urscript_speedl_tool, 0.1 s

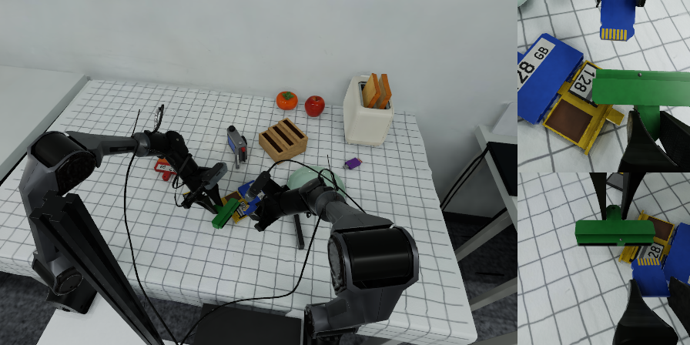R -1 682 409, -57 77 29, 50 5 86, 31. L -117 712 439, 50 78 -37, -50 -9 -86, 20. Camera 766, 0 78 62, 100 -1 0

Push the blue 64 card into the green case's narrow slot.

speedl(in_tool([0.000, 0.000, 0.000, 0.00, 0.00, 0.00]), a=5) # right
rq_move(255) # right
speedl(in_tool([0.000, 0.000, 0.000, 0.00, 0.00, 0.00]), a=5) # left
rq_move(255) # left
